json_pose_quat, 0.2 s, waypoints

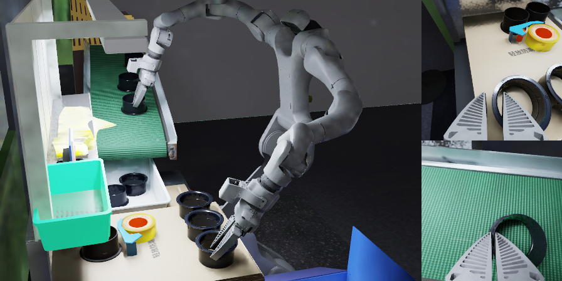R 540 -472 328, 34 -20 -92, -1 -98 21, 4. L 538 593 195, 52 -21 -83, -34 -94 3, 35. Camera 944 1695 945, -31 -89 -34, -94 33 0
{"right": {"position": [0.540, -0.472, 0.328], "rotation": [0.103, 0.980, 0.012, 0.171], "gripper": 0.004}, "left": {"position": [0.538, 0.593, 0.195], "rotation": [0.065, 0.943, -0.159, 0.284], "gripper": 0.035}}

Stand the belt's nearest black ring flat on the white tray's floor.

{"right": {"position": [0.540, -0.466, 0.348], "rotation": [0.102, 0.980, 0.011, 0.172], "gripper": 0.000}, "left": {"position": [0.538, 0.593, 0.227], "rotation": [0.067, 0.943, -0.158, 0.284], "gripper": 0.036}}
